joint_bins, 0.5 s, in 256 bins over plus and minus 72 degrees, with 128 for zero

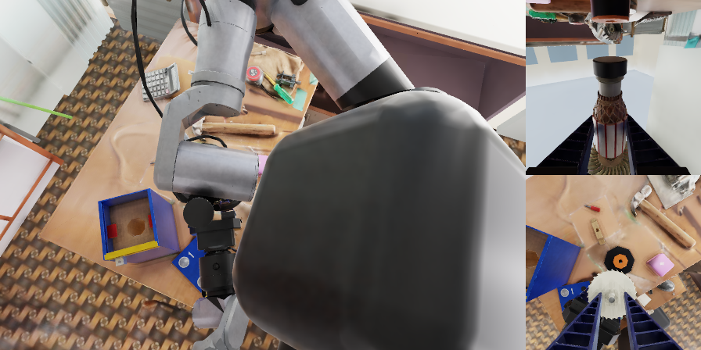R joints -109 -58 83 -132 -87 88 46, 306 -137 267, 31 -22 -93, -58 -82 0, 30. L joints -48 36 -94 -94 -103 40 122, 309 -138 180, 41 -91 -1, 91 41 -1, 39. Camera 131 17 889, 9 -31 -95, -96 -29 0

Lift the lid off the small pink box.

128 109 124 124 123 128 113 184 128 128 128 127 129 127 129 0
